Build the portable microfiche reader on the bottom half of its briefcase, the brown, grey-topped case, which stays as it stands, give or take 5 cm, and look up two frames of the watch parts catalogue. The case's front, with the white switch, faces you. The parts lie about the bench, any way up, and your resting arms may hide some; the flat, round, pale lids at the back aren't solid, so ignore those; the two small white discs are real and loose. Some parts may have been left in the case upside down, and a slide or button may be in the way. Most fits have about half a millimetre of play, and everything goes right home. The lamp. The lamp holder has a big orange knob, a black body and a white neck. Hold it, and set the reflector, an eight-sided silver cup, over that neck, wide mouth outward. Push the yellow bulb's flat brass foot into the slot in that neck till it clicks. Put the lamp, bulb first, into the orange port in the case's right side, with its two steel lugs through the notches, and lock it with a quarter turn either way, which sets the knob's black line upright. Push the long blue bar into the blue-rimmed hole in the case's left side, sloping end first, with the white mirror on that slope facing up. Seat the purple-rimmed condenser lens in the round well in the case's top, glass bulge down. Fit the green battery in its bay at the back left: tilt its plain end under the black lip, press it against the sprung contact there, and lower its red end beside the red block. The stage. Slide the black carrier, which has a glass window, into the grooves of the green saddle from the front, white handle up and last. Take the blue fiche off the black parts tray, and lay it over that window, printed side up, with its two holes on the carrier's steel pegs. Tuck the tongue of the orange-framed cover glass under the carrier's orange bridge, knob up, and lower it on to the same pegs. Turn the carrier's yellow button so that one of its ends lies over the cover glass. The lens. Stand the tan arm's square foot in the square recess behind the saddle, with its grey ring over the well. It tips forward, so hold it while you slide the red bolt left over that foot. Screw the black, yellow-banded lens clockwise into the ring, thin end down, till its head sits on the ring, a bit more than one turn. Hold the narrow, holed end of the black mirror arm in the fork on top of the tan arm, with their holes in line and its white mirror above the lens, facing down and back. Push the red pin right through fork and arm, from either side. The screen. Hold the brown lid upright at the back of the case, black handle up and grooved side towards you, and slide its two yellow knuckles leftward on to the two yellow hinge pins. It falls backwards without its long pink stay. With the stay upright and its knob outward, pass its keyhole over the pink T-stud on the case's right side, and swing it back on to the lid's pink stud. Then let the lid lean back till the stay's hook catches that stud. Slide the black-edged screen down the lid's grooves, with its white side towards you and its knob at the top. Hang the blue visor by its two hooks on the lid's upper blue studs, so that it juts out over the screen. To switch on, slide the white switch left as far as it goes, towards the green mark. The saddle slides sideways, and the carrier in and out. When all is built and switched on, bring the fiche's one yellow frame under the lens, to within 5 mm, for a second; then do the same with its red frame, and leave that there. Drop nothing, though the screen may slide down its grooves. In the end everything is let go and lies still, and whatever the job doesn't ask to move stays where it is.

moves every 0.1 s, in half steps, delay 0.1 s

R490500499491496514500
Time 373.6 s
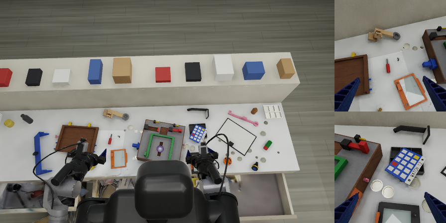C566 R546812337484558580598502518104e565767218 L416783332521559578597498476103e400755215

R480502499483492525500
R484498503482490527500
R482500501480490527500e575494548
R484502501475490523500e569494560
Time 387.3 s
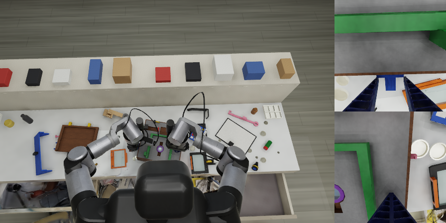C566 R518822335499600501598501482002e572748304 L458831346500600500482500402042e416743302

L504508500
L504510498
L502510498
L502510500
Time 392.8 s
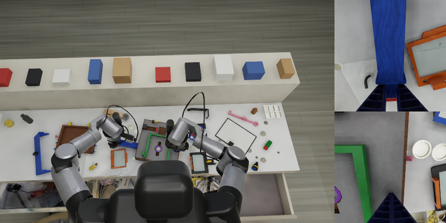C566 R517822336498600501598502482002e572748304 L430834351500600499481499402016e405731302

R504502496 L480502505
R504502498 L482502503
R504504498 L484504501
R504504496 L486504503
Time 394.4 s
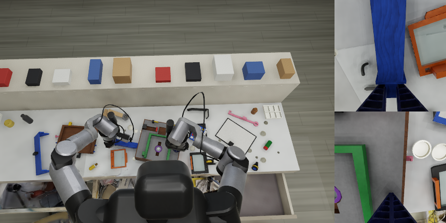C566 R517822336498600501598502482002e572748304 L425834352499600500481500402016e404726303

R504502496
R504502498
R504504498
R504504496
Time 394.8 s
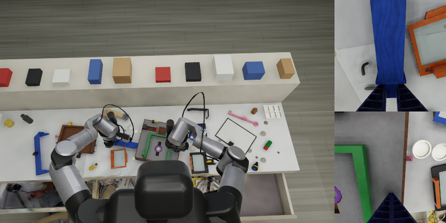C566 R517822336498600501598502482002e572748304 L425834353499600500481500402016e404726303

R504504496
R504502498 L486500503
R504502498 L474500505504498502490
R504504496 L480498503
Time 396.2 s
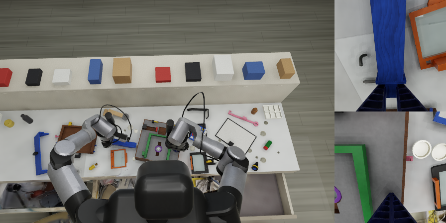C566 R517822336498600501598502482002e572748304 L421834353498600501482501402016e403724303

R504504498 L496468502498502498490
R504504496 L496468500496502498490
R504502496 L511448491499498490490
R504502498 L527430481503496482490
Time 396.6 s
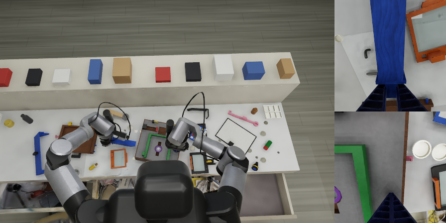C566 R517822336498600501598502482002e572748304 L422827353501600501483501402016e400719302

R504504498 L544430472509492474490
R504504496 L562440461514488469490
R504502496 L563446455512486467490
R504502498 L563448455512488467490
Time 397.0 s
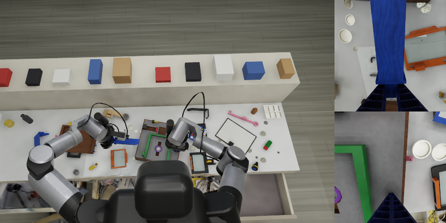C566 R517822336498600501598502482002e572748304 L431814347519598509492511401016e389710293

R504504498 L560446457512488467490
R504504496 L561446455512488467490
R504502496 L559446455512486467490e466482436
R504502498 L559446455512488469490e469484438
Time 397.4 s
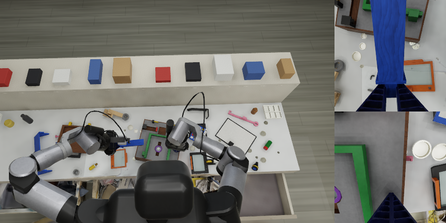C566 R517822336498600501598502482002e572748304 L443802339541589521506520402016e380704281

R504504498 L556448457512488467490
R504504496 L554450459512488467490
R504502496 L548458461512486469490
R504502498 L546462463512488467490
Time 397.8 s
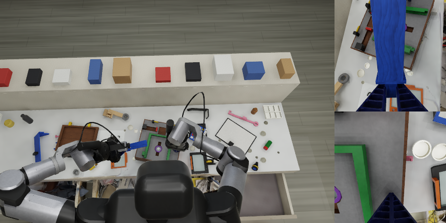C566 R517822336498600501598502482002e572748304 L455792332558574534522527406016e376701269

R504504498 L542464464512490467490
R504504496 L538466468512488469490
R504502496 L538466468512486465490
R504502498 L542462468514484461490e490596393
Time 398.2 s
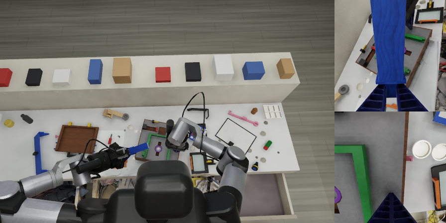C566 R517822336498600501598502482002e572748304 L463785326569557544534528410016e373706259

R504504498 L536458468514480457490e501608376
R504504496 L530458472514478457490e515604369
R504504496 L526466473514480463490e530588386
R504502498 L529470476512484465490
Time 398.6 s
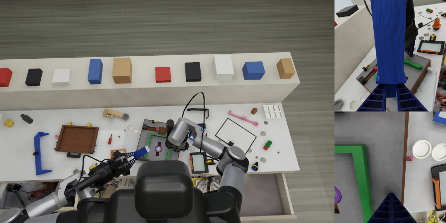C566 R517822336498600501598502482002e572748304 L471777320576532557550526418016e374725239

R504502498 L531470476512486465490
R504504496 L530476474512488467490
R504504496 L517488485505494482490e537540450
R504502498 L504502494e522520471
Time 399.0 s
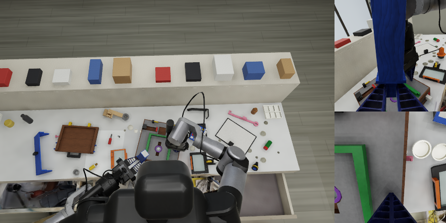C566 R517822336498600501598502482002e572748304 L478771315576508565563520425016e381737225

R504502498 L496502504e509508486
R504504496 L496500502
R504504496
R504502498
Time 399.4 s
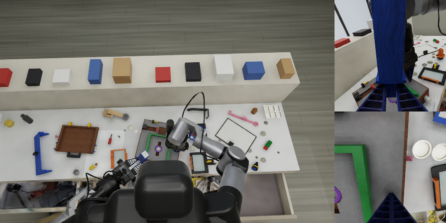C566 R517822336498600501598502482002e572748304 L478771315575508565563519425016e384739222

R504502498
R504504496
R504504496 L515488491505494484490
R504502498 L529478482512490471490
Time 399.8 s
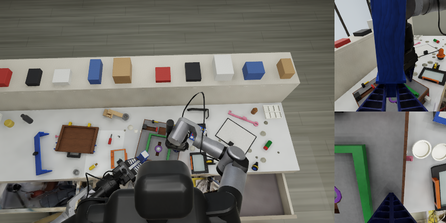C566 R517822336498600501598502482002e572748304 L478770315575505566564519426016e385740221

R504504498 L534480474512488467490
R504504496 L532482474510488466490
R504502496 L538490472506496472490
R504502498 L542498472503504478490
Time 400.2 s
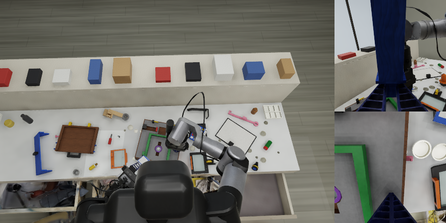C566 R517822336498600501598502482002e572748304 L485765310568482571573509432016e396749213

R504504498 L523514487496512500490
R504504496 L502530502487518521490
R504502496 L487530511484520529490
R504502498 L485526513486518529490
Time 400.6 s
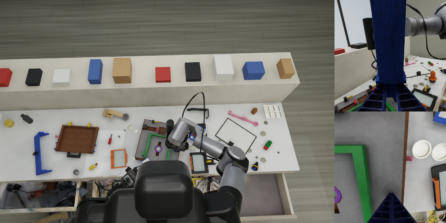C566 R517822336498600501598502482002e572748304 L488770308575490565566507425016e393748217

R504504498 L483528515486516529490
R504504496 L481530517484516529490
R504504496 L479532519486518529490
R504502498 L477532521486518529490
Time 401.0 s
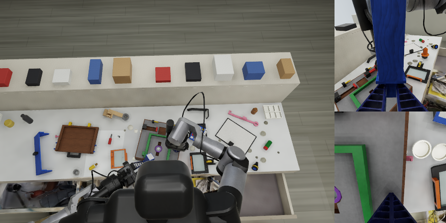C566 R517822336498600501598502482002e572748304 L484777311582514555554510417016e380738232

R504502498 L473538521484516531490
R504504496 L471540522486516531490
R504504496 L466546526486516529490
R504502498 L460550530486514529490
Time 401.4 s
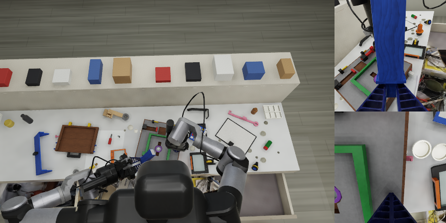C566 R517822336498600501598502482002e572748304 L478785315582538542541511410016e373723252

R504502498 L469536522491510520490
R504504496 L468534526493508518490
R504504496 L460548528489510521490
R504502498 L458544530491510524490
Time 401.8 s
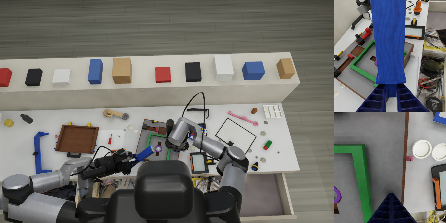C566 R517822336498600501598502482002e572748304 L471794320578553532533508406016e375710269

R504502498 L460544530491510524490
R504504496 L458548532489512523490
R504504496 L460544530491510522490
R504502498 L462538528493510520490
